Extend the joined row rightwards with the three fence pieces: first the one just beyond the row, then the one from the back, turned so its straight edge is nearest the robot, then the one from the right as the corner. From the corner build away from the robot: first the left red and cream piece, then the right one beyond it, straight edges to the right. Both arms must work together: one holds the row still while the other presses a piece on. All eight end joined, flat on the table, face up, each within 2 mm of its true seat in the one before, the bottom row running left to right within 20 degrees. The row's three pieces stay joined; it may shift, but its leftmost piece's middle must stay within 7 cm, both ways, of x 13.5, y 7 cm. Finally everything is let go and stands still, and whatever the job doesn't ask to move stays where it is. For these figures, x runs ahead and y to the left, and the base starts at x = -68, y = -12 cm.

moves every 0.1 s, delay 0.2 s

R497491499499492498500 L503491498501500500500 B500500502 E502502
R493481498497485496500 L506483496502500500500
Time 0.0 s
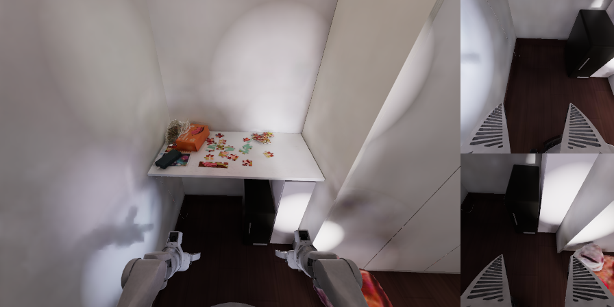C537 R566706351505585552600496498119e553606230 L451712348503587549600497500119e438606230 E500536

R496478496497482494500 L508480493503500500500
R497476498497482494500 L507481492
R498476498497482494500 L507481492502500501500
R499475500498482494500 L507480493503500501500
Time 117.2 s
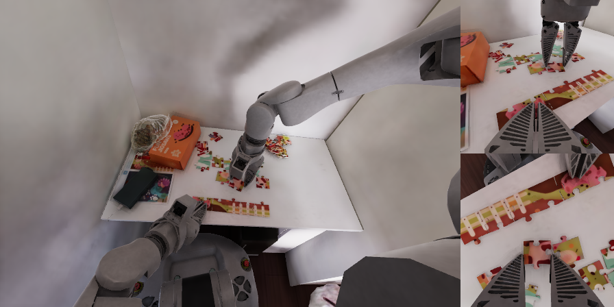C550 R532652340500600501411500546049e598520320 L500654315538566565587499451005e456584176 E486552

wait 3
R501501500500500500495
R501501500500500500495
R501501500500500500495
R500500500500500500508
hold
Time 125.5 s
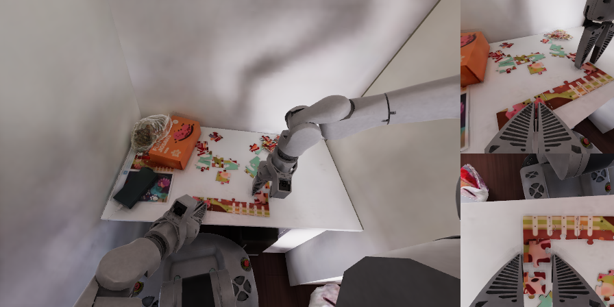C550 R554651328500600501400500506057e618523299 L500654315538566565587499451005e456584176 E486552

R500495499
R501500497
R501500496
R501500497
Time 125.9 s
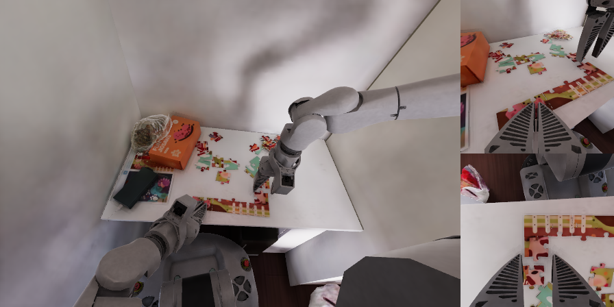C550 R554646329500600502400500506057e619522297 L500654315538566565587499451005e456584176 E486552

R501500497
R501500498
hold
hold
hold
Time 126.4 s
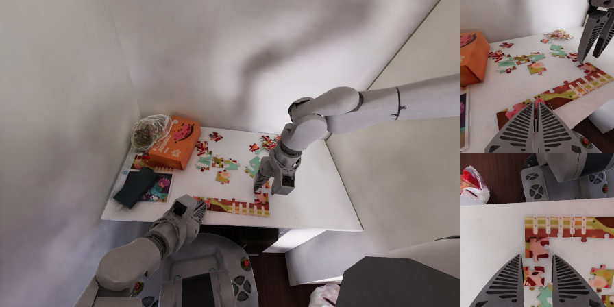C550 R554646328500600501400500505057e619522298 L500654315538566565587499451005e456584176 E486552

R502503508e499503502
R507508527500499500500e495506508
R509512539500498500500e491510514
R508512529e492509512
R504508510e496505506
R500504501
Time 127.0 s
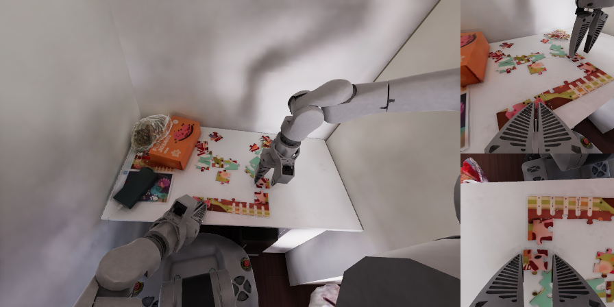C550 R556648339500600502400500504057e617524300 L500654315538566565587499451005e456584176 E486552

R498501501
R497500502
R497500503
R498500503
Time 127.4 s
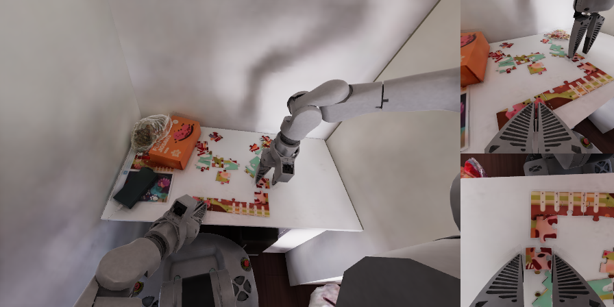C550 R558650340501600501400501504057e616525302 L500654315538566565587499451005e456584176 E486552

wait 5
R499501500
R499502501
R500503501500501500500
R500503501
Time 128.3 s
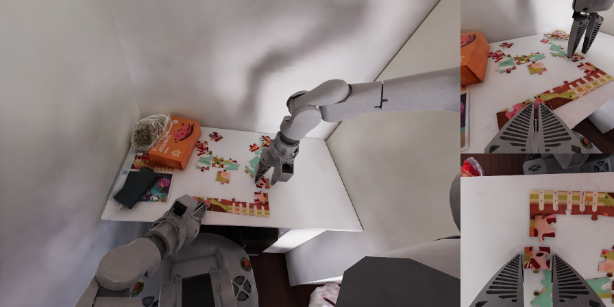C550 R557650340500600501400500503057e616526302 L500654315538566565587499451005e456584176 E486552

R500502501
R499502501
R499503502
R500503502
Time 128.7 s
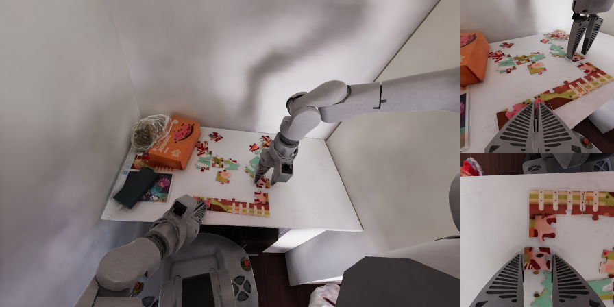C550 R557651340500600501400500504057e616526302 L500654315538566565587499451005e456584176 E486552

R500502501
R500502502
R500503502
R501503502
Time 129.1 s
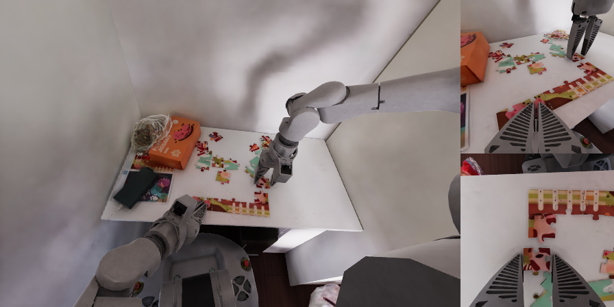C550 R557651340500600500400500504057e616526303 L500654315538566565587499451005e456584176 E486552

R501502502e499495502
R500502502e499495502
R501500503
hold
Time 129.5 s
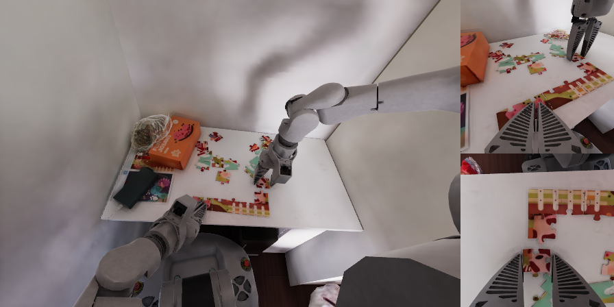C550 R556652340500600500400500504056e615526303 L500654315538566565587499451005e456584176 E486552

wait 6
R500501500500500500495
R500501500500500500495
R500501500500500500494
R500501499500500500495
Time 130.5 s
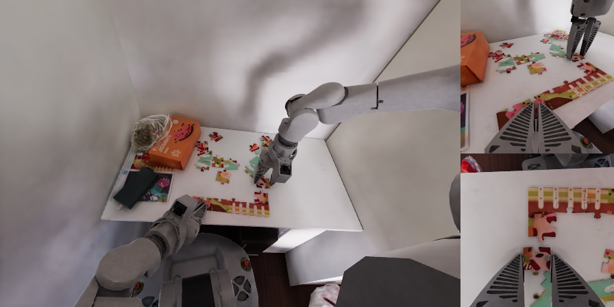C550 R557652341500600501400500504053e615525303 L500654315538566565587499451005e456584176 E486552

hold
hold
hold
hold
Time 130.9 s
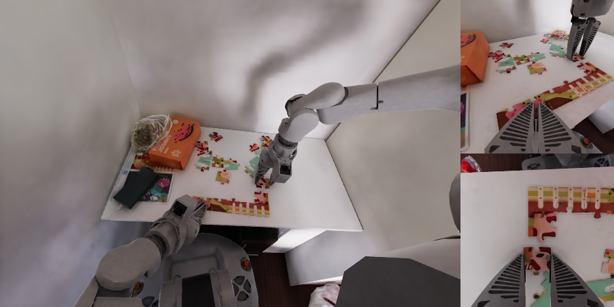C550 R557652341500600501400500504048e615525303 L500654315538566565587499451005e456584176 E486552

hold
hold
hold
R500501500
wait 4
R500501500500500500495
R500501500500500500495
R500501500500500500495
R500501500500500500508
hold
R500499500
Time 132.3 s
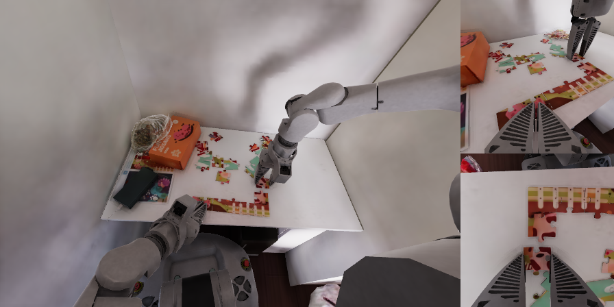C550 R557652341500600501400500504048e615525303 L500654315538566565587499451005e456584176 E486552

R500497500
R500491500
R500485501
R499488500
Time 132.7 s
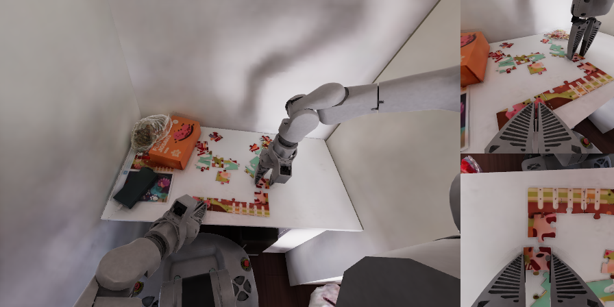C550 R557652341500600501400500504048e615525303 L500654315538566565587499451005e456584176 E486552

R499495501
hold
hold
hold
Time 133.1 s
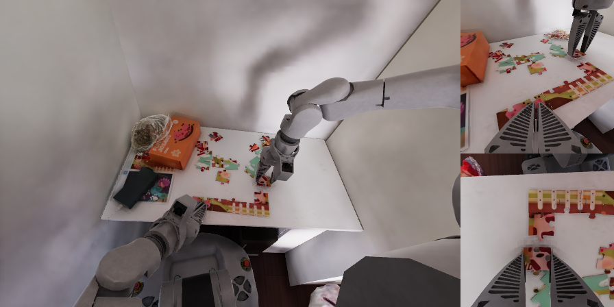C550 R557649341500600502400500505048e616524302 L500654315538566565587499451005e456584176 E486552

R498502494e501502499
R493507485e502505498
R491509483e501507498
R495506490e501504499
R499502499
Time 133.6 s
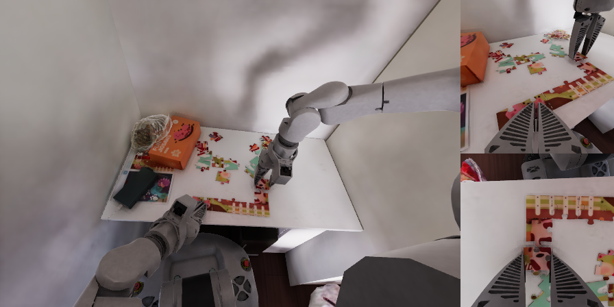C550 R555650337500600501400500504048e616525302 L500654315538566565587499451005e456584176 E486552

R500500503
R500500503
R500500503
R499500502
R499500502
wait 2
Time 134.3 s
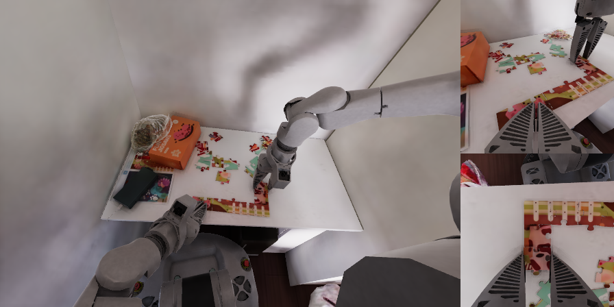C550 R554651335500600501400500504048e617526301 L500654315538566565587499451005e456584176 E486552

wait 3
R500501501
R501501502500499500500
R501501502
hold
R499501500
hold
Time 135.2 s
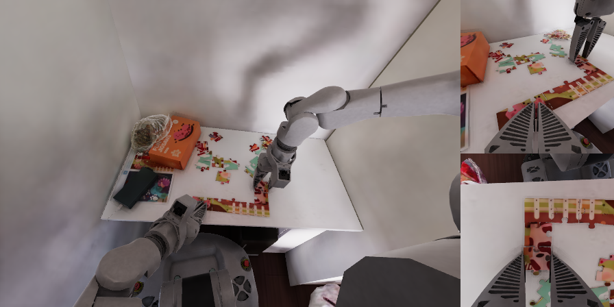C550 R555651336500600501400500504048e616526301 L500654315538566565587499451005e456584176 E486552

R499501499
R499501499
R499502500
Re498495504
Re498495503
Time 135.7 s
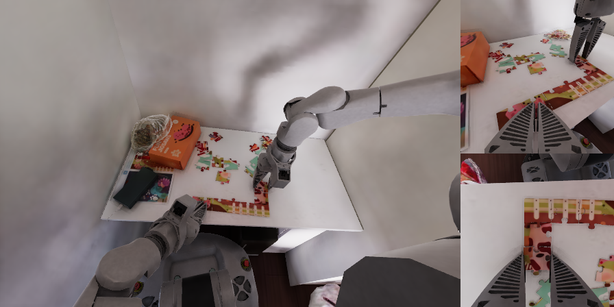C550 R554652336500600501400500504048e616526302 L500654315538566565587499451005e456584176 E486552

R501500501
R502501500
R501501500
R501501499
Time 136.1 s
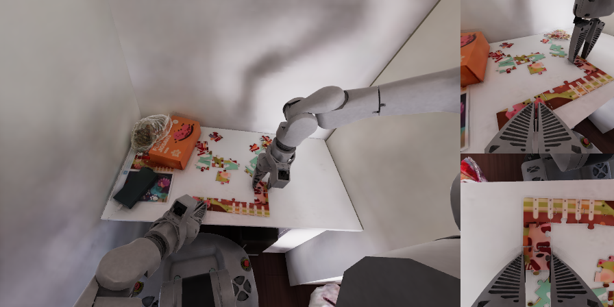C550 R554652336500600501400500503048e616525303 L500654315538566565587499451005e456584176 E486552

hold
R501501500
hold
hold
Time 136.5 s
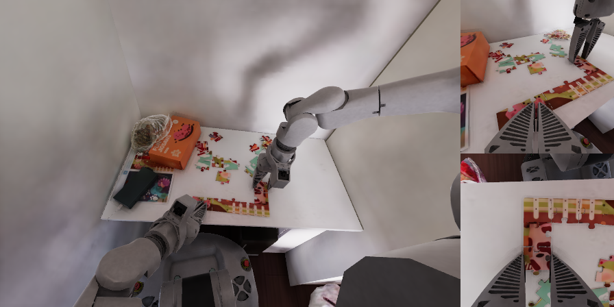C550 R554652336500600501400500504048e616525302 L500654315538566565587499451005e456584176 E486552

hold
hold
R500500500
R500499500
hold
hold
R500500499
R500501499
hold
hold
R500502499
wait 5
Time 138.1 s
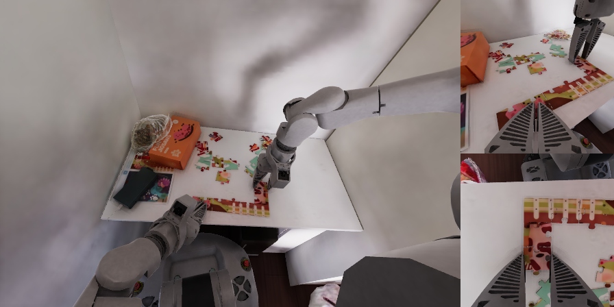C550 R554652336500600501400500504048e616525303 L500654315538566565587499451005e456584176 E486552

hold
Re498496503
Re498496503
hold
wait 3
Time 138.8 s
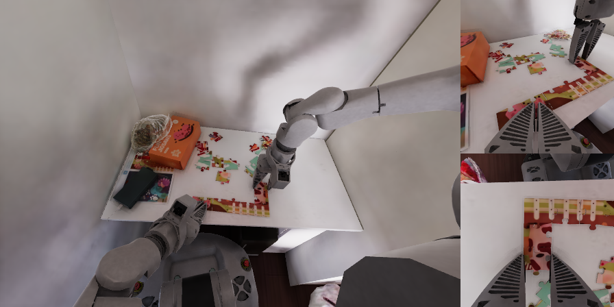C550 R554652336500600501400500503048e615524303 L500654315538566565587499451005e456584176 E486552

hold
hold
hold
hold
hold
hold
R500501500
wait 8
R500500499500499500500
R500500499500498500500
hold
hold
hold
hold
hold
R500500500500499500514
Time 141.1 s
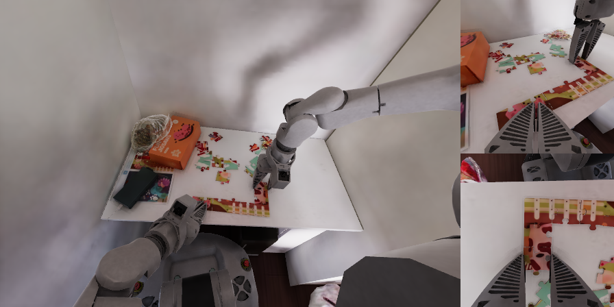C550 R554652336500600501400500502048e615524303 L500654315538566565587499451005e456584176 E486552

R500500500500499500506
R500498500
R500497500
R500486500
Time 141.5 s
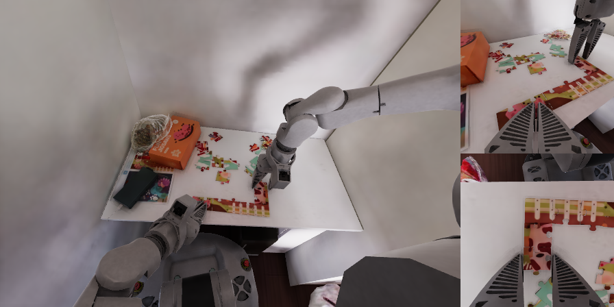C550 R554652336500600501400500501056e616523303 L500654315538566565587499451005e456584176 E486552

R501475500
R500469501
R500467501
R499480501
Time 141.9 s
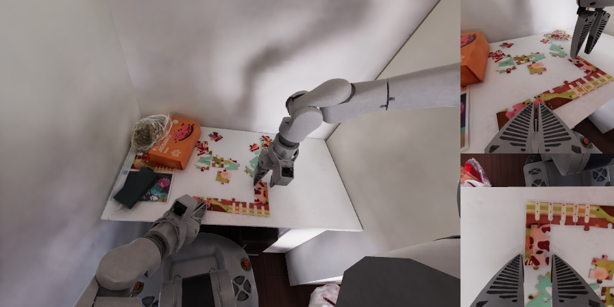C550 R554645336500600501400500501054e617522301 L500654315538566565587499451005e456584176 E486552

R499493502e500494500
Re499495502
R499498502
hold
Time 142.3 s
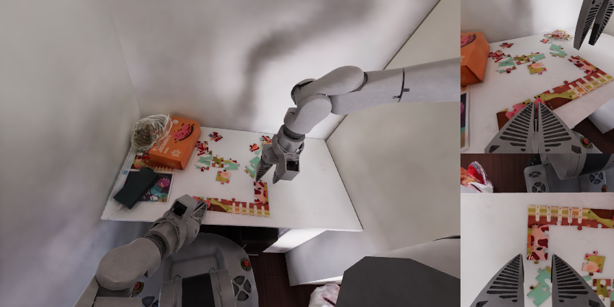C550 R554639335500600501400500501054e618519299 L500654315538566565587499451005e456584176 E486552

hold
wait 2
L501490500
L504480499
L501481495
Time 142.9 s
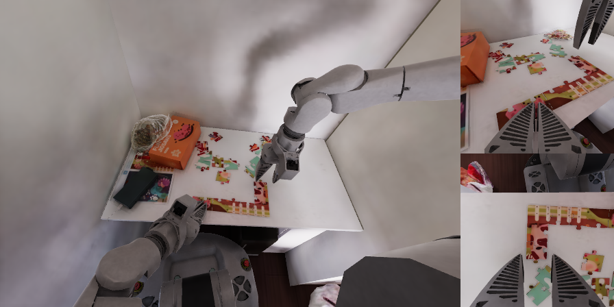C550 R554639335500600501400500501054e618519299 L500654315537566565587499451005e456583176 E486552

L495489491
L494493489
L496492490
L497492491
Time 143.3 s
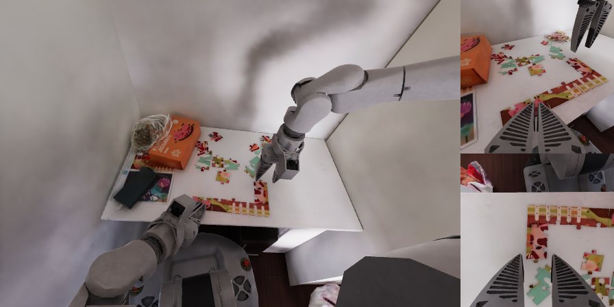C550 R554638336500600501400500501054e618519299 L499649312537567565588499452005e455581173 E486552

L497492492
L498492493
L500493497
L494483488
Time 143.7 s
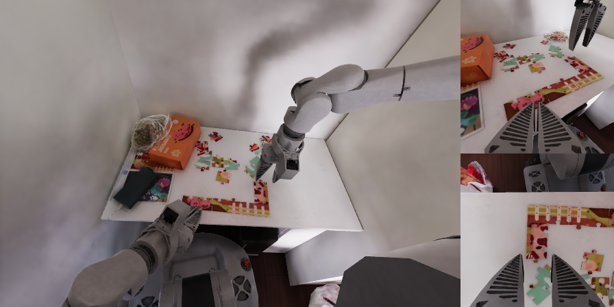C550 R554638336500600501400500501054e618519299 L496648307537567565587499452005e454577169 E486552

L487473478
L493481484
L502492495
L503495501
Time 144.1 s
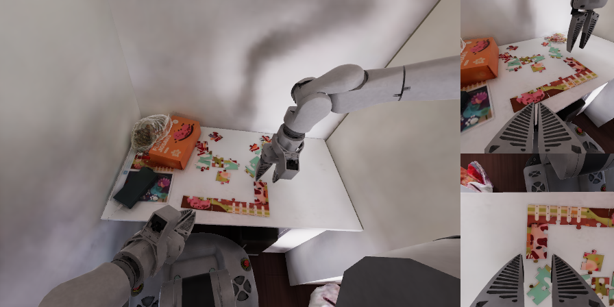C550 R554638336500600501400500501054e618519299 L492642301537567565588499452005e452570163 E486552

L503495503
L503495503
L503495503
L502496503
L501498502
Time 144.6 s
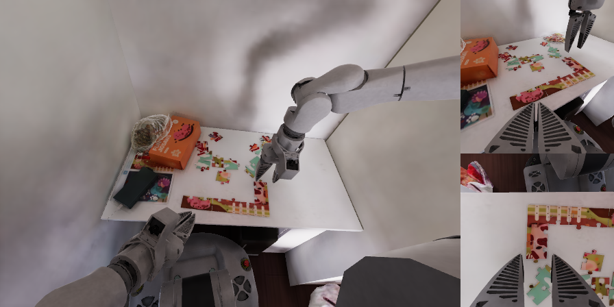C550 R554638336500600501400500501054e618519299 L492641300537567565587499451005e452569162 E486552

L501499501
hold
hold
hold
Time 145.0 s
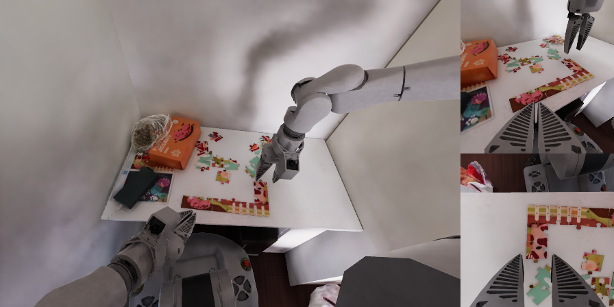C550 R554638336500600501400500501054e618519299 L493641301538566565587499451005e452569162 E486552

R500498500
R500496500
R500479500
R500463499
R499473501e502485495
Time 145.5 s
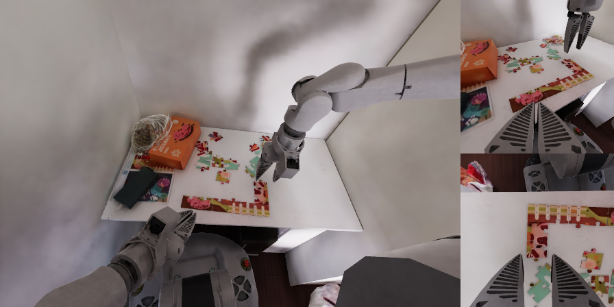C550 R554636336500600501400500502054e618518299 L493641301538566565587499451005e452569162 E486552

R498491502e499488500
R497496503
R498498501
hold
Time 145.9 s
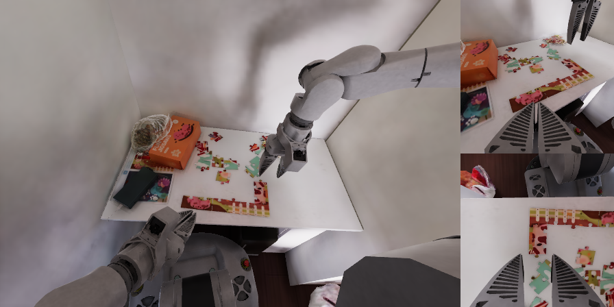C550 R555629336500600501400500501054e619514297 L493641301538566565587499451005e452569162 E486552

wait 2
R499501500e500501500
R498502502501498501500e500501500
R496504504503494502500e500501500
R494505505504491502500e500501500
R492506504504489502500e500501501
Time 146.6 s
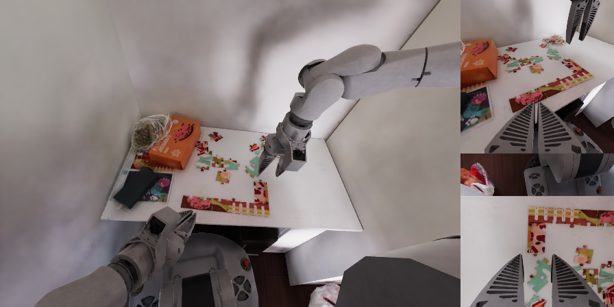C550 R554629336499600503400499499054e619514297 L493641301538566565587499451005e452569162 E486552

R491508503505486502500e500502501
R489510501505483502500e500502500
R489511496504482503500e500502500
R488511493504480503500e501502499
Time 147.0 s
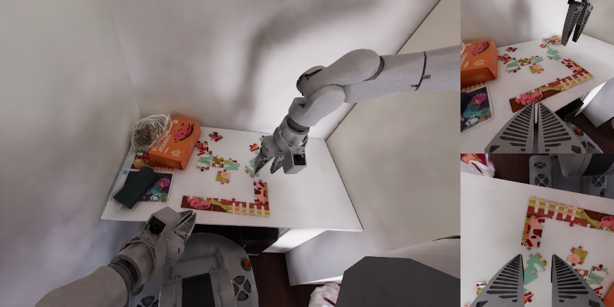C550 R550631339495599510402496482054e619514297 L493641301538566565587499451005e452569162 E486552

R489511491504478502500e501502499
R490512486503477502500e501502499
R493514480502476501500e501502499
R496513478501476500500e501502499
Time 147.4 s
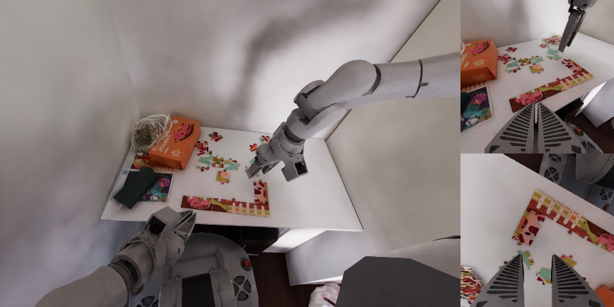C550 R545635338487598514412495453054e619515297 L493641301538566565587499451005e452569162 E486552

R500514475500476499500e501503499
R505515473500476498500e501503499
R510515472499476497500e501502498
R513513474498477496500e501502499
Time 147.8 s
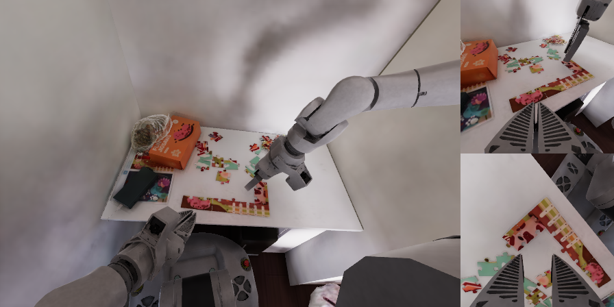C550 R544640331482598512433496426054e620516296 L493641301538566565587499451005e452569162 E486552

R517513476498479495500e501502499
R520512478499480495500e501502499
R522511480499481494500e501502498
R522508487499483494500e500502500
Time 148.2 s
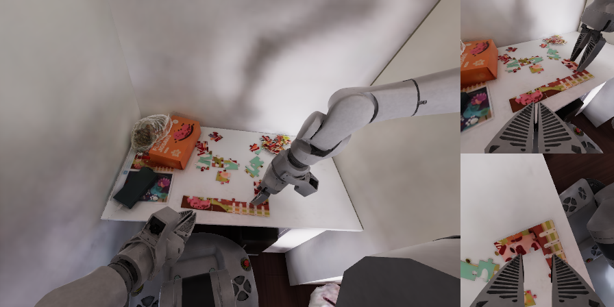C550 R549645322484599505461498408054e620517296 L493641301538566565587499451005e452569162 E486552

R522507489499485494500e500502500
R522506491499488494500e500502500
R520505493499490494500e500502500
R519504495499491494500e500502500
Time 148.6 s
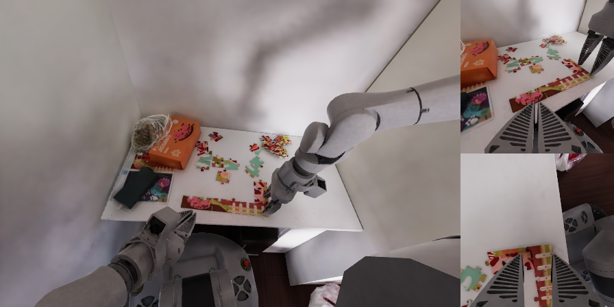C550 R556648318491600501483500401054e621517295 L493641301538566565587499451005e452569162 E486552

R515503497500493496500e500501500
R510502499501495497500e500500499
R506500500500497498500e500501500
R503500502e500501501
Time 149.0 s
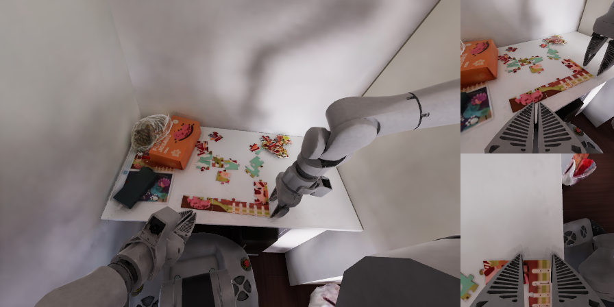C550 R563650316498600500495500400054e621518295 L493641301538566565587499451005e452569162 E486552

R502501502
R502501502
R502501502
R502501502
